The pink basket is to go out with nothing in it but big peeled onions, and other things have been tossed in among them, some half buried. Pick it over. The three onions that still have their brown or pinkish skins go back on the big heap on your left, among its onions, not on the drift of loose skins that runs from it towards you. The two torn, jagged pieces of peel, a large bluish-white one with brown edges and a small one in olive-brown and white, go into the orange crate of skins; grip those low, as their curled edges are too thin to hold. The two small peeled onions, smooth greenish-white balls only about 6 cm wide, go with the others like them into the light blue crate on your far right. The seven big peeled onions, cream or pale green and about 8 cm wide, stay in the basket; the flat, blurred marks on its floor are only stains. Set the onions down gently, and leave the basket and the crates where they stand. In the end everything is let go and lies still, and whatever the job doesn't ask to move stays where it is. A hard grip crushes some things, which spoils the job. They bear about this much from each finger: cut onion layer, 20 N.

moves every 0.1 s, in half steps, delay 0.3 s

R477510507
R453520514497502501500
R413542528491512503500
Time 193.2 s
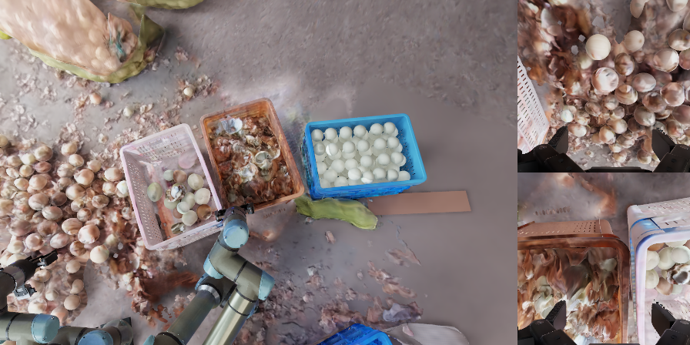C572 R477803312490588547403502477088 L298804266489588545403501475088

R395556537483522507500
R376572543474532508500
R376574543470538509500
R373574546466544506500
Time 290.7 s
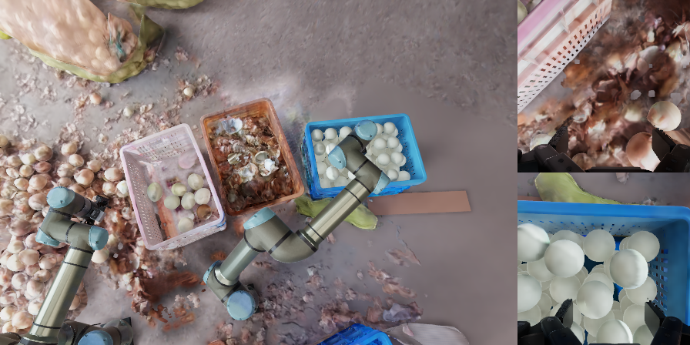C572 R598826369501600502401501488076 L334836308500600496459496409088

L650480543489524484500
L651506541487528481500
L647522540486528479500
L639554538485530474500
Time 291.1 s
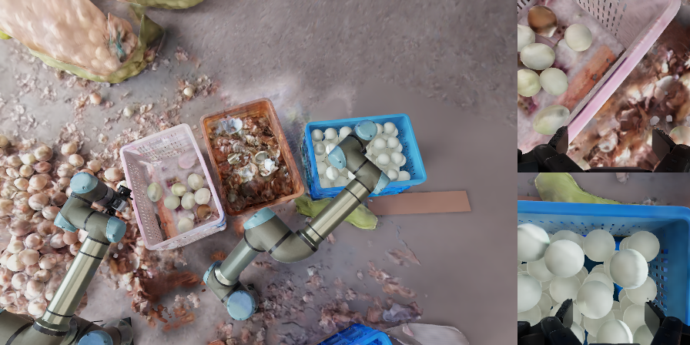C572 R598826369501600502401501488076 L360829315506599492452496413088

L634570536488532473500
L620596531488532473500
L613604529490530473500
L601616525490528473500
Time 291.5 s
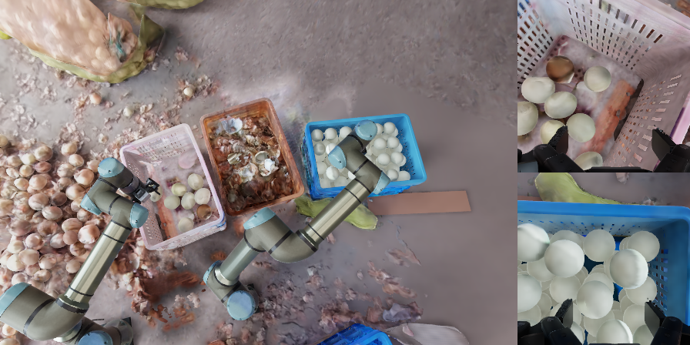C572 R598826369501600502401501488076 L389836324519596480434498425088

L597620524492528472500
L590626519494524475500
L587626518496522475500
L573614507497516482500
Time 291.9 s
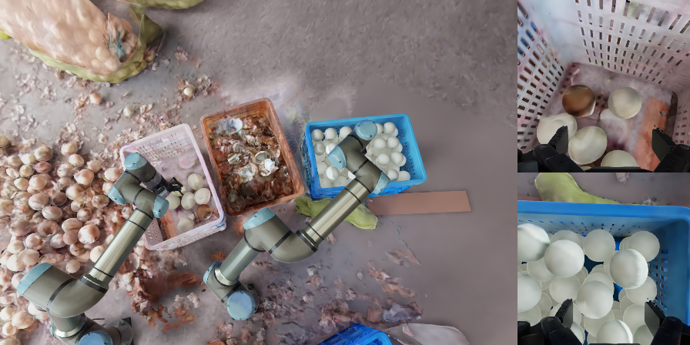C572 R598826369501600502401501488076 L406853328529591471423504436088

L561602501497512489500
L539570492499504496500
L525550487
L508522488
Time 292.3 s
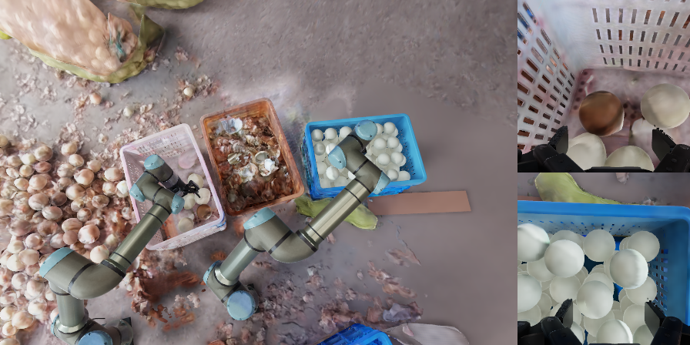C572 R598826369501600502401501488076 L421874331537586465417514446088

L506506496
hold
hold
hold
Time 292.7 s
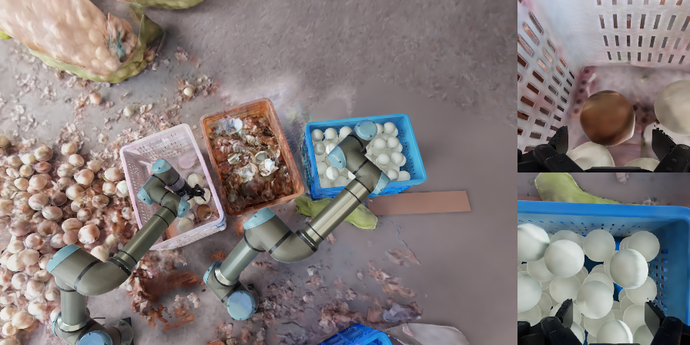C572 R598826369501600502401501488076 L425883329538585464416515447088

hold
L504506495
L506512494
L508518490497498501500
L508518490
L508520488
L509520490
L509520490497500501500
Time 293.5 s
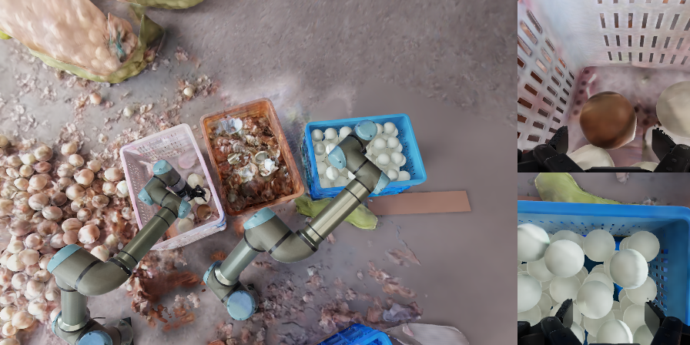C572 R598826369501600502401501488076 L426884328538585464417514447088

L509520490
L509520490
L509518490
L508520490
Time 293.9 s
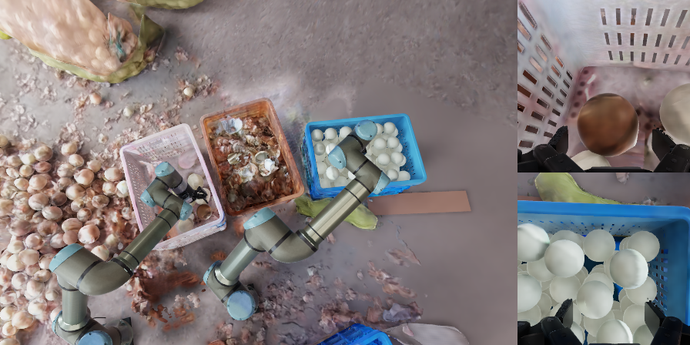C572 R598826369501600502401501488076 L427888327537585463417513446088

L508520490
L509520492
L509520490
L509520490
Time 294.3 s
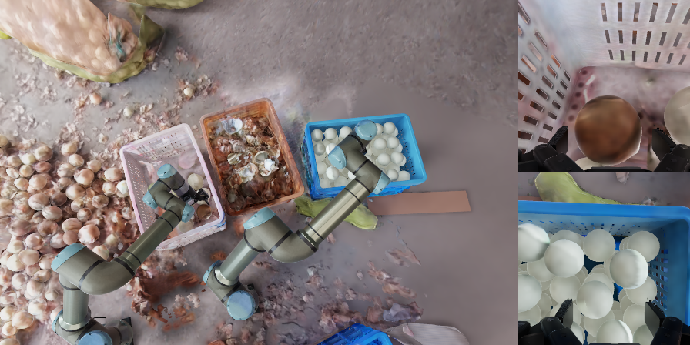C572 R598826369501600502401501488076 L429891325537585463417513446088

L508520490
L507516492
L506514494
L506512494
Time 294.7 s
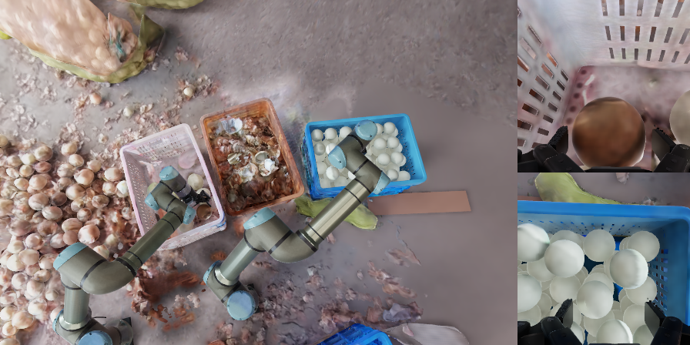C572 R598826369501600502401501488076 L430894324537585463417513446088

L504512495
L504510495
L504510495
L506510494
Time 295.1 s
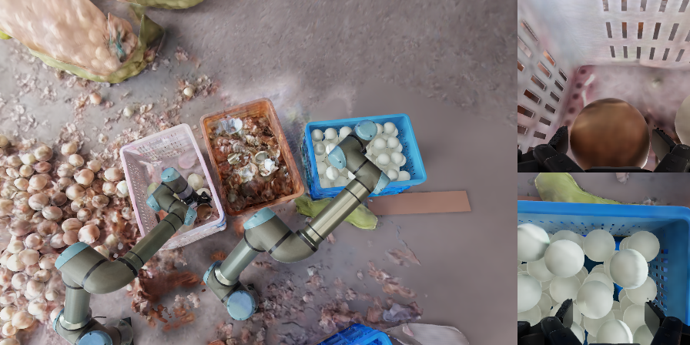C572 R598826369501600502401501488076 L431896323537585463417513446088

L504512493
L504512495
L504514495
L504510495
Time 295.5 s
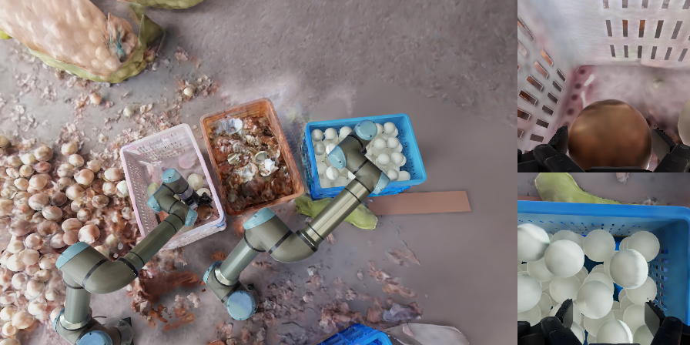C572 R598826369501600502401501488076 L432898322537585463417513446088

L503506497
L501502498500500500460
L501500498500500500460
L501500498500500500460
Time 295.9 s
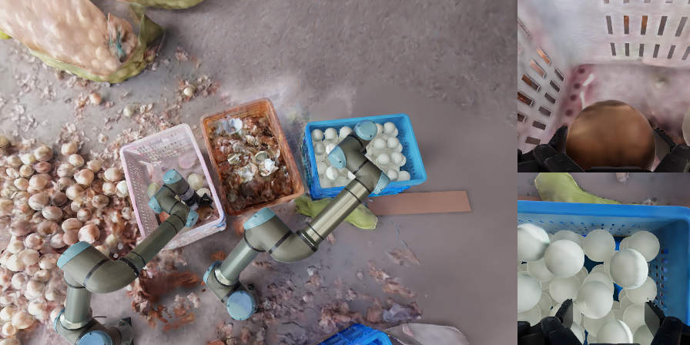C572 R598826369501600502401501488076 L432899322537585463417513446088

L499502497500500500460
L499502497500500500460
L499502497500500500460
hold
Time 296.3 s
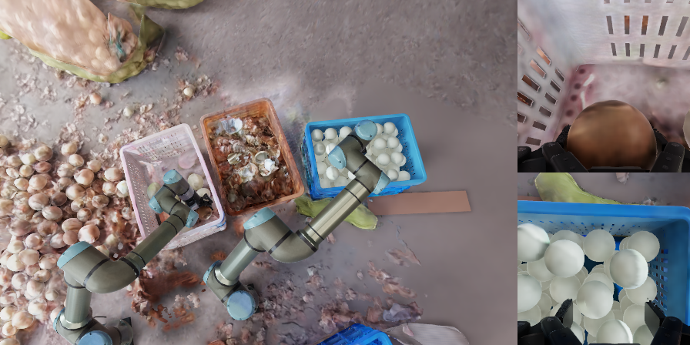C572 R598826369501600502401501488076 L433899322538585463417513446078

hold
L499494497
L497488497
L491460495
L488434498
L469398504
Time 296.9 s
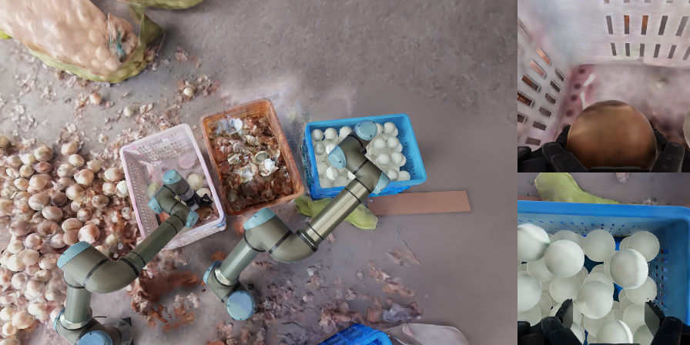C572 R598826369501600502401501488076 L433899322538585463417513446079

L456380513
L437364519
L429364523
L420366524502498501490
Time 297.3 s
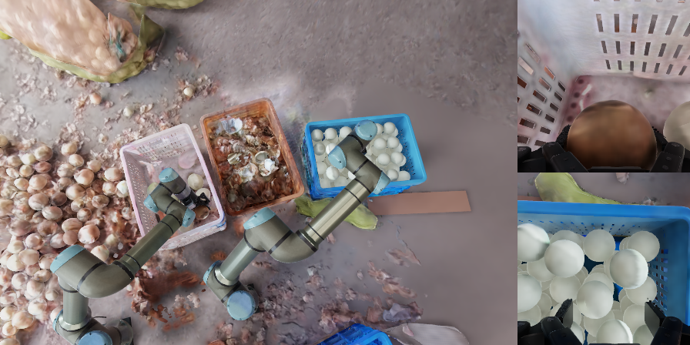C572 R598826369501600502401501488076 L429888321537585462417512446079

L417366523
L414368518505496504490
L410370517506494506490
L405374513508492509490
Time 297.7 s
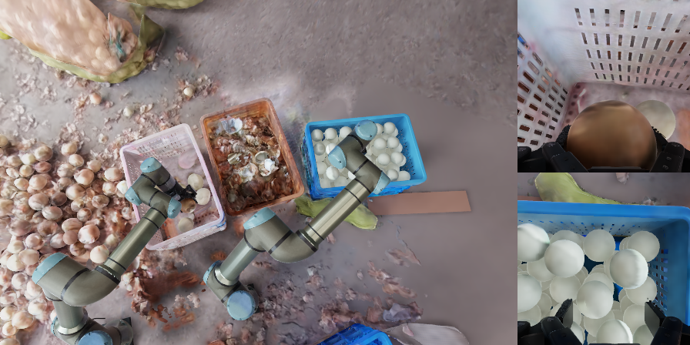C572 R598826369501600502401501488076 L416865324537585463417512446079

L399378511510492509490
L392386507509492511490
L387392503511490512490
L374406500510488514490
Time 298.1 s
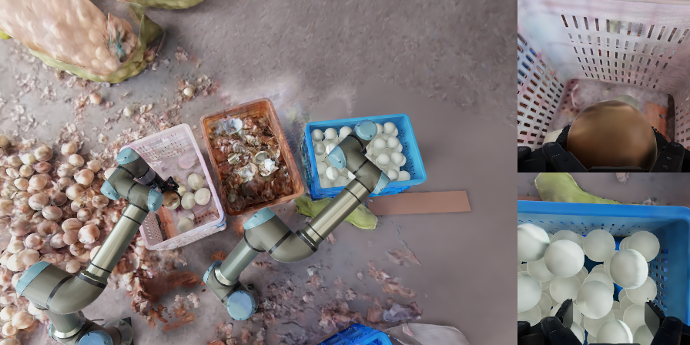C572 R598826369501600502401501488076 L397840327534588467419510443079

L367420496511488512490
L355448492510488514490
L352470489511490512490
L348502488512488515490
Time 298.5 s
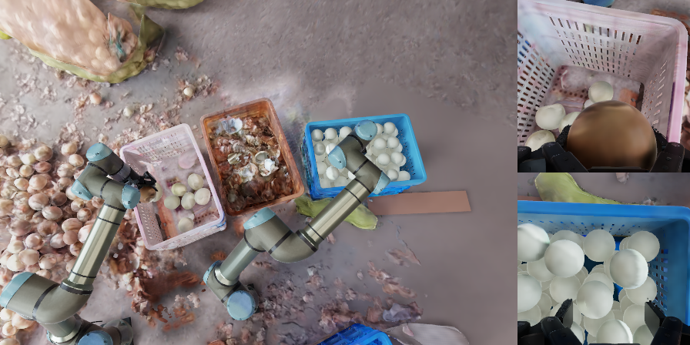C572 R598826369501600502401501488076 L379825327529592473421507438079

L349520490512488515490
L354542490512488515490
L358550489511490512490
L362564490511490512490
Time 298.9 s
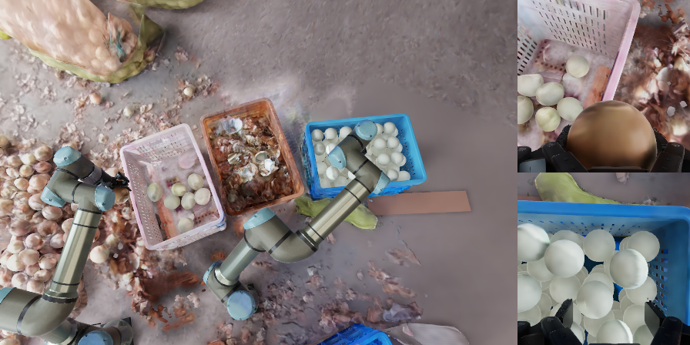C572 R598826369501600502401501488076 L352822326522596481426504433079

L364566491511488512490
L368572492511488512490
L368574492511490510490
L370578493510492509490
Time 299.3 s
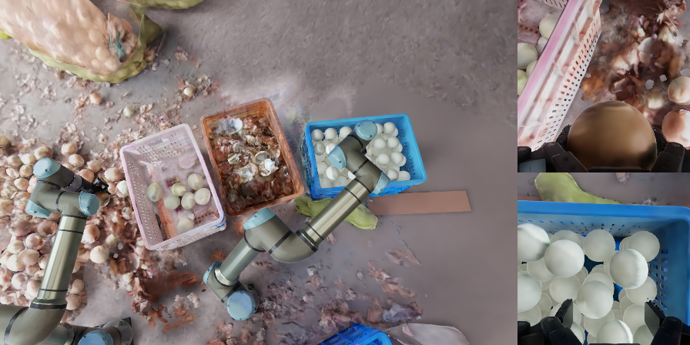C572 R598826369501600502401501488076 L327832324515598488430502429079

L370580491508492509490
L374582492506494506490
L374586492504496506490
L374588492
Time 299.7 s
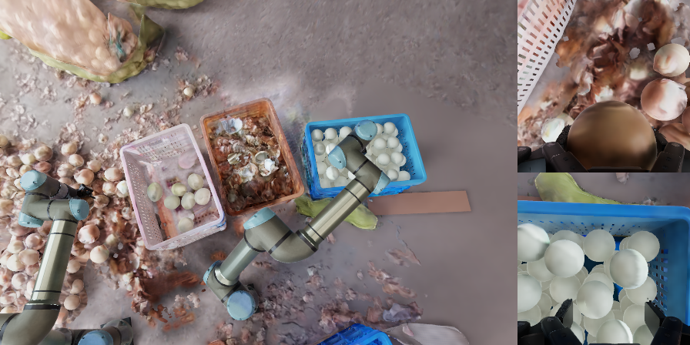C572 R598826369501600502401501488076 L303846322509599495434502425079

L377588491
L389580491
L404572491
L432560494
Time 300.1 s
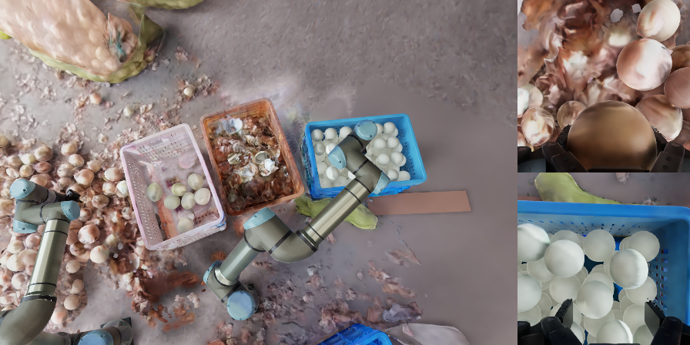C572 R598826369501600502401501488076 L281862321506600497436502423079

L453556495
L479544499
L490536499
L497518501
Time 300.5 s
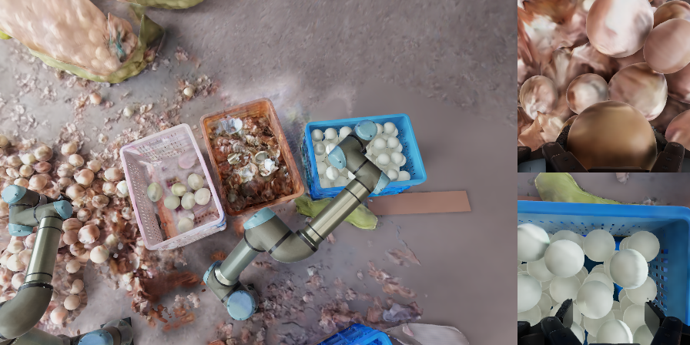C572 R598826369501600502401501488076 L265875319506600497436502423079

L498508499
hold
hold
hold
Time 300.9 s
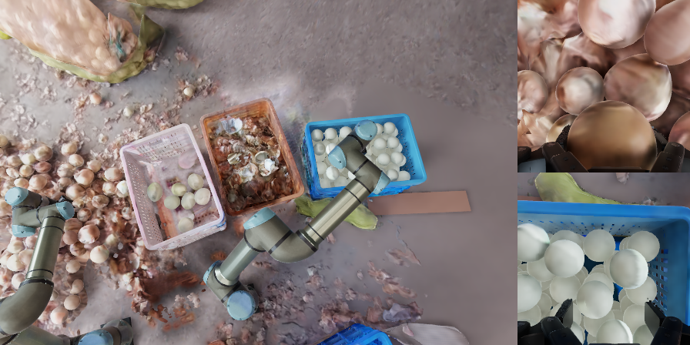C572 R598826369501600502401501488076 L264880319506600497436502423079

L497502501
L500506500
L500510500
L500512500
L500514500
L500500500
L500500500
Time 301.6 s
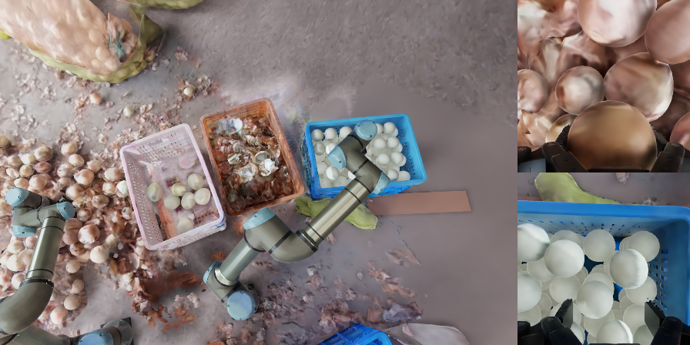C572 R598826369501600502401501488076 L263881319506600498436502423079

hold
hold
hold
L499498502500500500514
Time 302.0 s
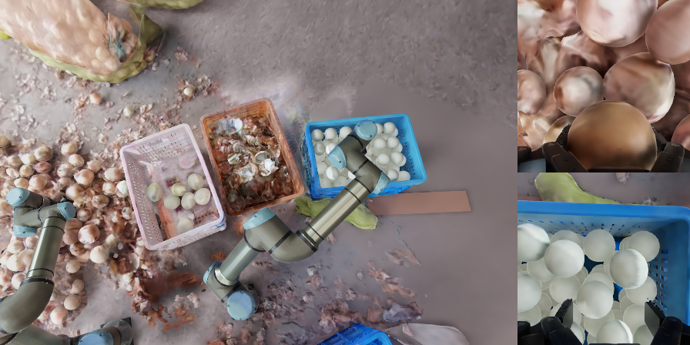C572 R598826369501600502401501488076 L264882319506600497436502423078

L499498502500500500510
L499492502500500500510
L500490500500500500507
L498468499
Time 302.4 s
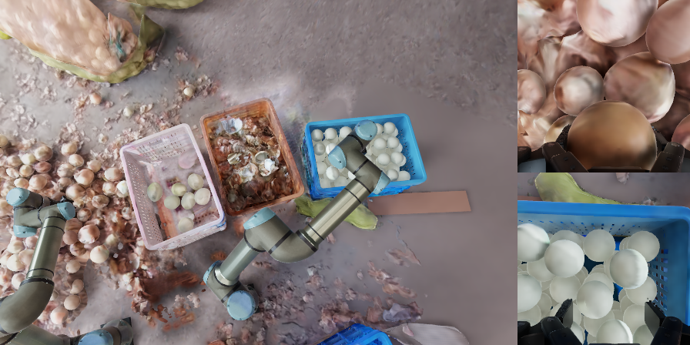C572 R598826369501600502401501488076 L263882319506600497436502423080

L498448499
L499430496
L502428488
L509426473
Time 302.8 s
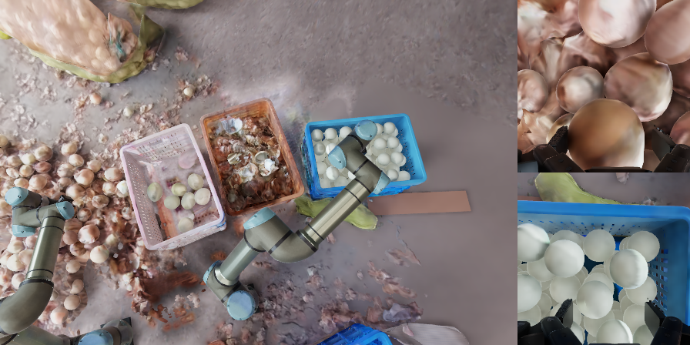C572 R598826369501600502401501488076 L263879319506600498436502423088

L514424465
L515442467
L512464477
L506486487
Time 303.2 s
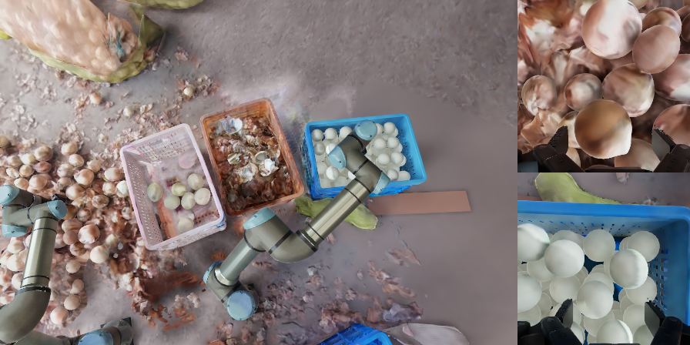C572 R598826369501600502401501488076 L264866317506600498436502423088

L504494493
hold
hold
hold
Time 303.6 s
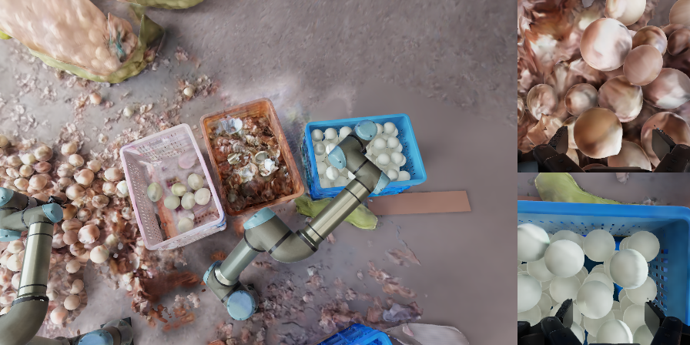C572 R598826369501600502401501488076 L266859313506600498436502423088

hold
hold
hold
hold
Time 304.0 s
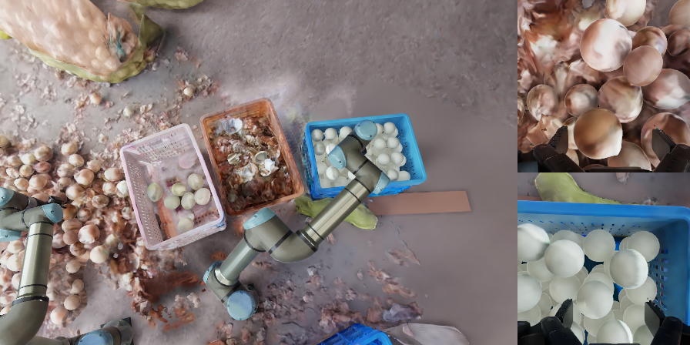C572 R598826369501600502401501488076 L266859313506600498436502423088

hold
hold
hold
hold
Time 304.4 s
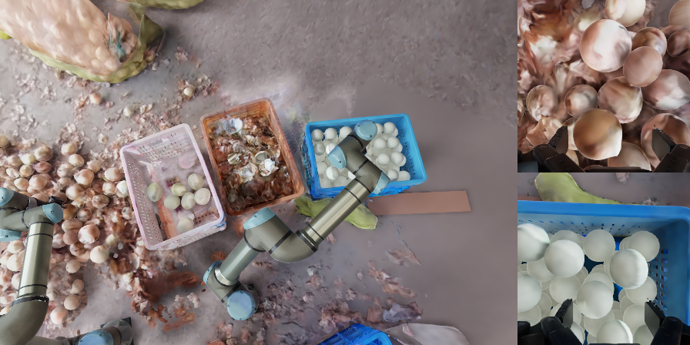C572 R598826369501600502401501488076 L266859313506600498436502423088

hold
hold
hold
hold
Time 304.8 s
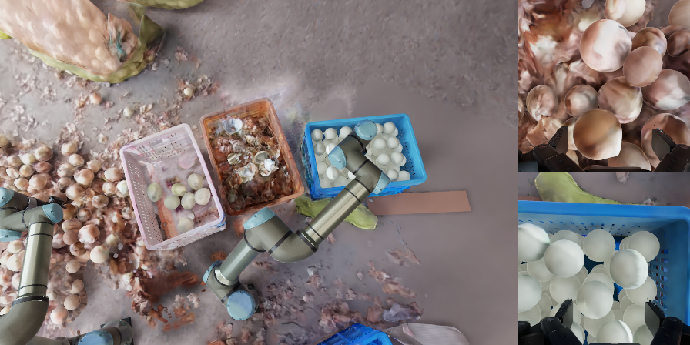C572 R598826369501600502401501488076 L266859313506600498436502423088

done
